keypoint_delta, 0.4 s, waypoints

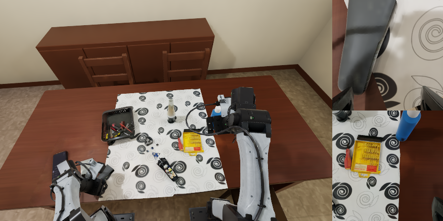R 203 550 357, -3 86 51, 99 -2 10, 97. L -346 823 204, 15 96 23, 96 -9 -26, 67. Camera 876, -2 78 62, 100 3 0

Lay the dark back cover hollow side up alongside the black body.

R500500500495500500504500501 L457500499511495500522482551
